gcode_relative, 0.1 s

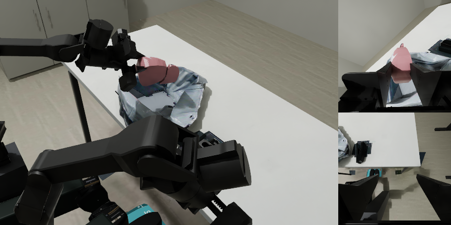R 322 -462 239, 53 2 -85, 1 -100 -2, 86. L 493 47 242, 92 -8 -39, -31 -77 -56, 30. Camera 58 -688 742, 45 62 -64, 81 -59 0

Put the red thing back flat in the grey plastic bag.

T2 G91 G1 X2.2 Y6.0 Z0.1 A-1.1 B0.4 C1.3 S0.0
